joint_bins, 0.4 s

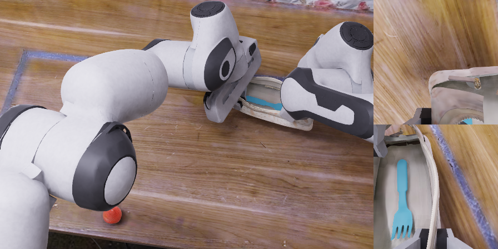R joints -35 49 40 -101 -26 145 -11, 679 -209 89, 12 23 -97, 94 -35 3, 5. L joints -10 51 -17 -82 -11 129 -36, 638 -82 84, -17 -32 -93, 91 -41 -2, 5. Camera 23 -36 1112, 46 6 -88, 13 -99 0

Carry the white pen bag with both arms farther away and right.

125 148 132 169 128 93 73 0 106 137 136 144 123 141 79 7
